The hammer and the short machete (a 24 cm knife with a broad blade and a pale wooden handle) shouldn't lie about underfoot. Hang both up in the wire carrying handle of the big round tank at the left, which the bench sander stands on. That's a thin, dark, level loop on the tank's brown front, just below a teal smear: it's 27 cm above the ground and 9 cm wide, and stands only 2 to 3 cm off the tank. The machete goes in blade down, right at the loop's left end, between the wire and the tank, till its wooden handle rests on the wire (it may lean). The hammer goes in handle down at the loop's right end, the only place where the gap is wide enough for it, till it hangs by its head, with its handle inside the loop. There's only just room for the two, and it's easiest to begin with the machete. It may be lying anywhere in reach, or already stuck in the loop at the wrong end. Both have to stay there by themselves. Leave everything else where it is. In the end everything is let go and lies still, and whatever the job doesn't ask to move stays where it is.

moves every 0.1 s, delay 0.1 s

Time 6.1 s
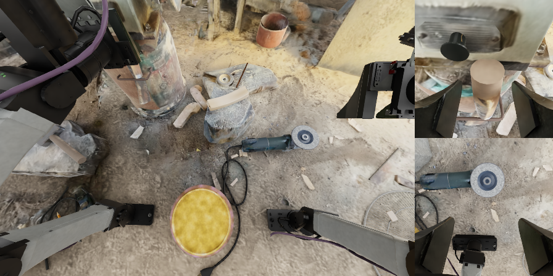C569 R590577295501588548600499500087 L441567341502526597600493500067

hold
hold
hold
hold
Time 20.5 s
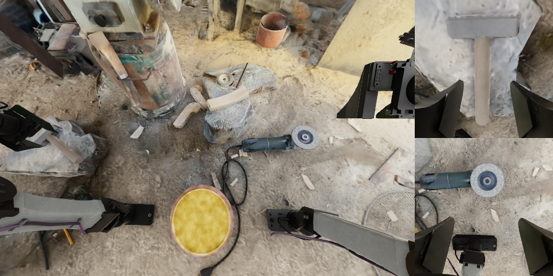C569 R590577295501588548600499500087 L349621291467593518551501586063

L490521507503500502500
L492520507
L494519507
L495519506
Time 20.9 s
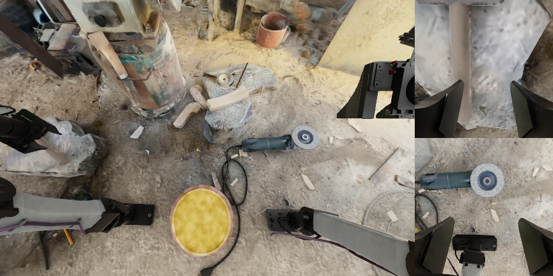C569 R590577295501588548600499500087 L347626292465591520551501586063

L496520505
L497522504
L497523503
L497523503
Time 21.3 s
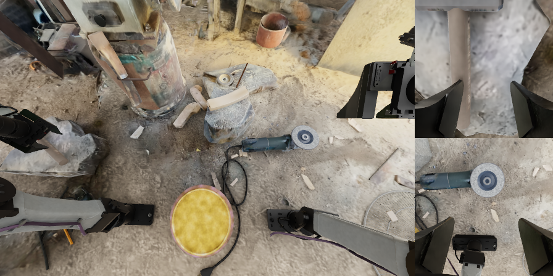C569 R590577295501588548600499500087 L346627293463590521551501586063

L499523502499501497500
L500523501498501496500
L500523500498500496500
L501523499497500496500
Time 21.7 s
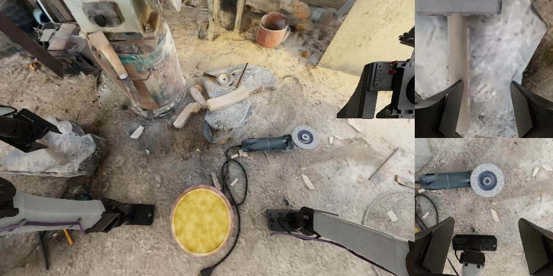C569 R590577295501588548600499500087 L345627293462590523551500586063

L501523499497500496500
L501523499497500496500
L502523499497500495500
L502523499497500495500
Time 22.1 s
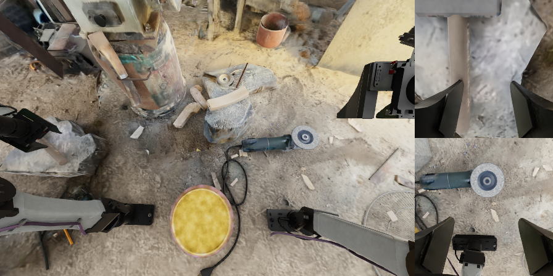C569 R590577295501588548600499500087 L345627294461589523551500586063

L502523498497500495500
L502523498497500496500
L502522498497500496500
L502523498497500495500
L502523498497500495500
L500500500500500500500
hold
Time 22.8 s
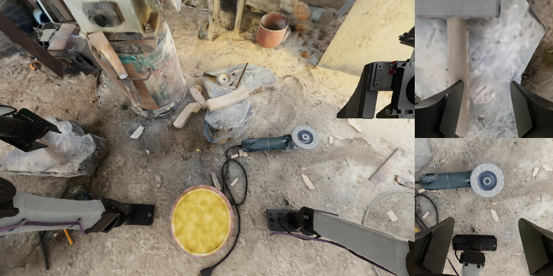C569 R590577295501588548600499500087 L345627294461589524551500586063

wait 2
L497491500
L494480500
L479481498499502498500
L467484498498503497500
L474492497498504496500
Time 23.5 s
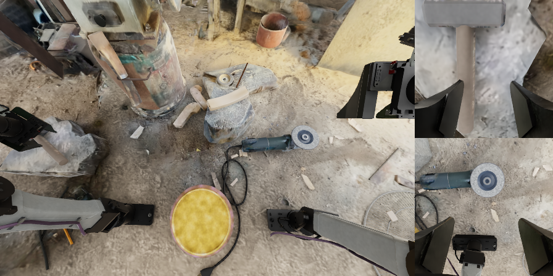C569 R590577295501588548600499500087 L342625294461589523551500586063

L482502497497505494500
L488505499497506494500
L488502502498505495500
L492504502499504497500
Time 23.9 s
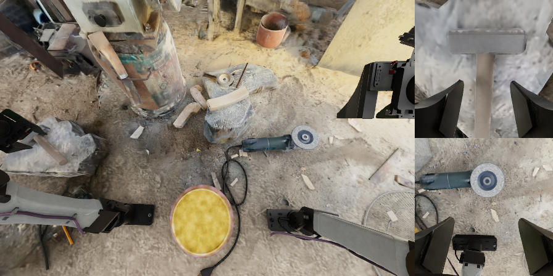C569 R590577295501588548600499500087 L331627292464591521553501585063

L499505502500503497500
L501505504500503498500
L501503504
L501506504
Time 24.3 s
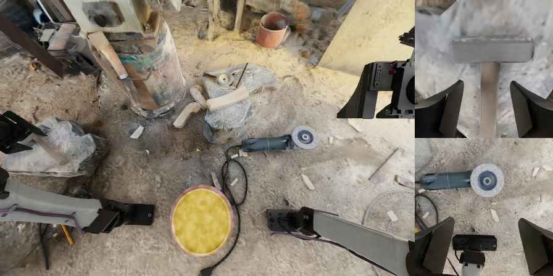C569 R590577295501588548600499500087 L329629292465591521555502584063

L501507504
L501509505
L500510505
L499510506
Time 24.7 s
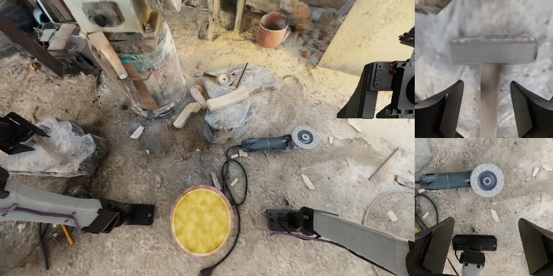C569 R590577295501588548600499500087 L329631291466592520555502584063

L499508506
L499504505
L500502505
L500501505
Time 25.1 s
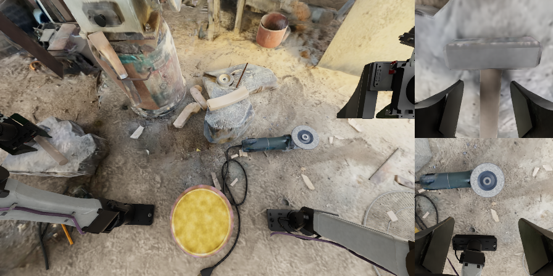C569 R590577295501588548600499500087 L329633292466592520555502583063

L501501505
L501501504
L501500504
L500500504
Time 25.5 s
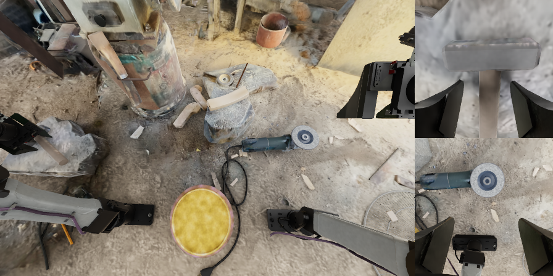C569 R590577295501588548600499500087 L329634292466592521555501583063

L500499503
L500499503
L500499502
L499499502
L499499502
L499499502
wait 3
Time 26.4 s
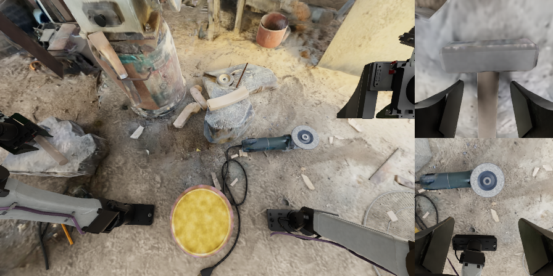C569 R590577295501588548600499500087 L329634293467592522556500583063

hold
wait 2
L500499499500499500460
L500499499500499500460
L500499499500499500460
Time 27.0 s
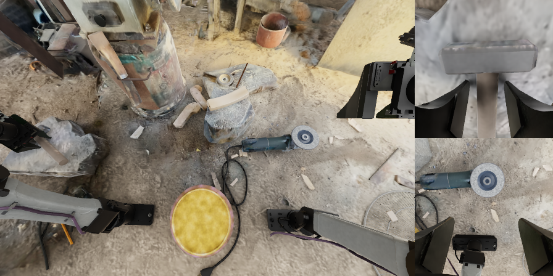C569 R590577295501588548600499500087 L329634293467592522556500583036

L500499498500499500475
L500499498500500501475
L500499499500500501475
L502483498
L504468496
L508446493
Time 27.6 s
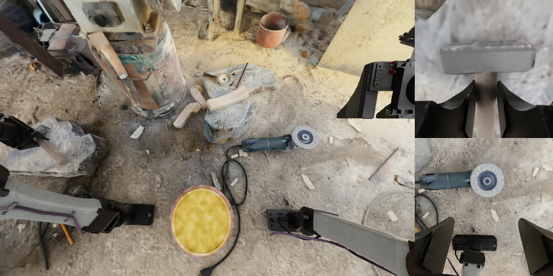C569 R590577295501588548600499500087 L330634293468592522556499583026

L511424492
L521413496508503506490
L519428497508503506490
L533427496512505507490
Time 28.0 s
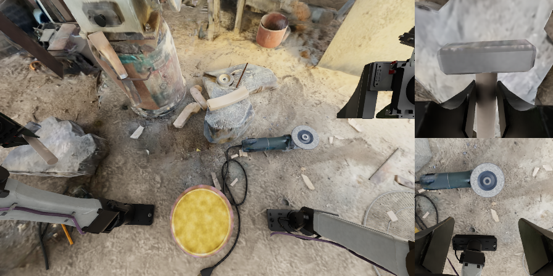C569 R590577295501588548600499500087 L331622292469593522556499583026

L544432502517509507490
L554433509523513509490
L556437513525514510490
L547440519527514512490
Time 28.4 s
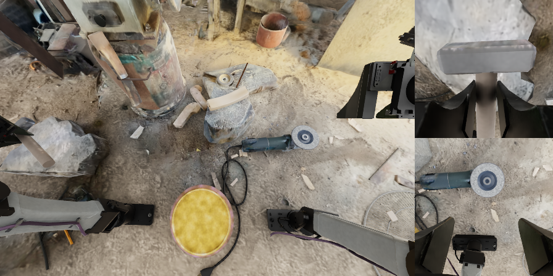C569 R590577295501588548600499500087 L345610289470590531560493579026

L531448522526512512490
L527451523527512513490
L529450523527512513490
L529450522526511513490
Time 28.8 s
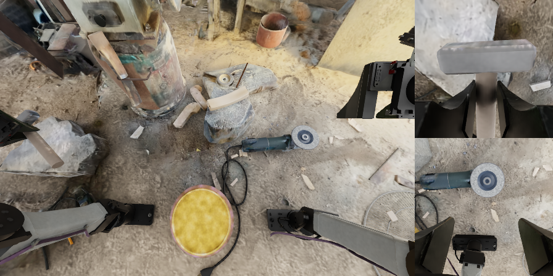C569 R590577295501588548600499500087 L356603291470584545567485572026

L532443524529512513490
L532440525531512514490
L529444523529511513490
L532442524530512513490
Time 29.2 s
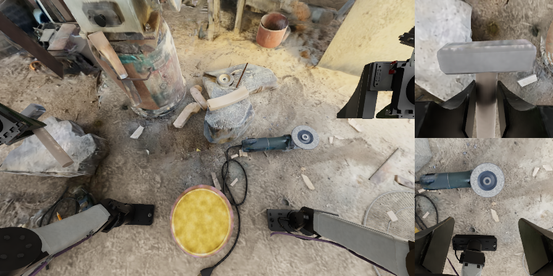C569 R590577295501588548600499500087 L368597294471575560575479562026

L533440524532512513490
L530442523531511512490
L533439523532512512490
L534435524533512513490
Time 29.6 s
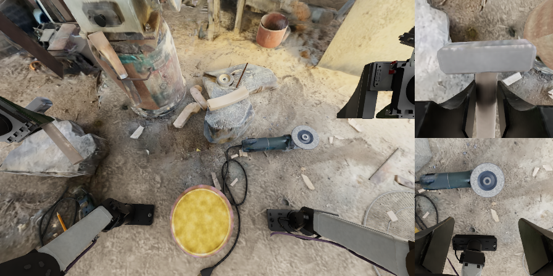C569 R590577295501588548600499500087 L378593297474565572581474552026

L532437523532512513490
L535434522534512513490
L535431521535512513490
L532432519534511512490
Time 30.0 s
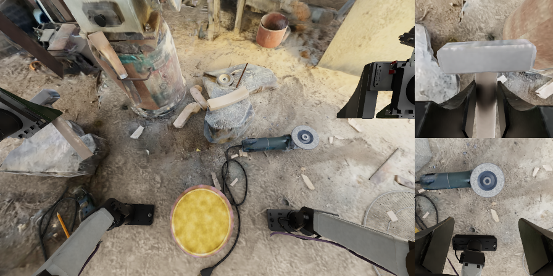C569 R590577295501588548600499500087 L388588300479553582587471541026

L534428519535512512490
L536425519537512513490
L527430515533509512490
L521431512532507511490
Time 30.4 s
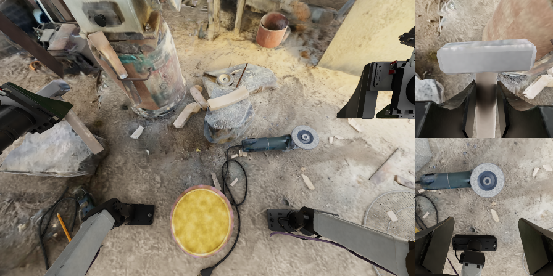C569 R590577295501588548600499500087 L399583304487541590591470527026

L521428511534506511490
L530424512537508511490
L526427509535507510490
L521425507534505509490
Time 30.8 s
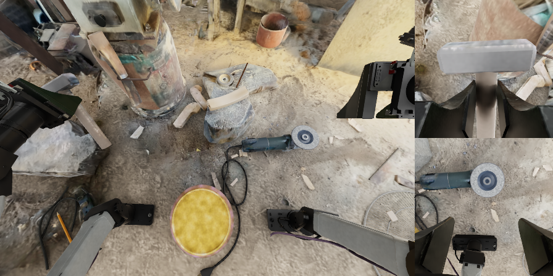C569 R590577295501588548600499500087 L407580307494532595594470516026

L521421507537505509490
L516425505535503509490
L526421505537506509490
L517423501535503507490
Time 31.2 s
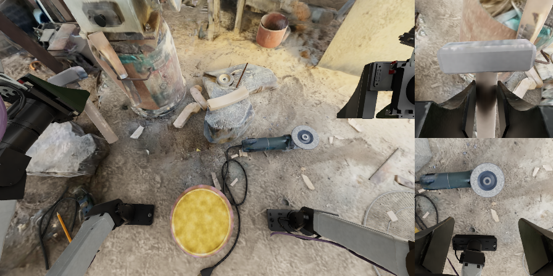C569 R590577295501588548600499500087 L413577310499524597596472508026

L510425499533502506490
L508425497533501506490
L506427497532501505490
L517422498536503506490
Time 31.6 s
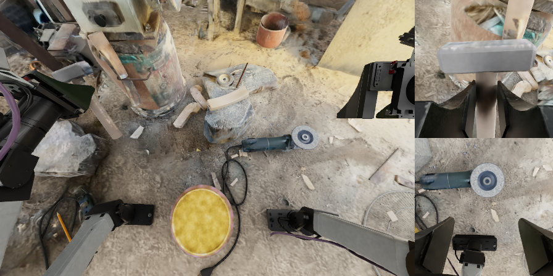C569 R590577295501588548600499500087 L418574312503518598597474502026

L516423497535503506490
L513425495533503505490
L503426493531500504490
L512420494535502505490
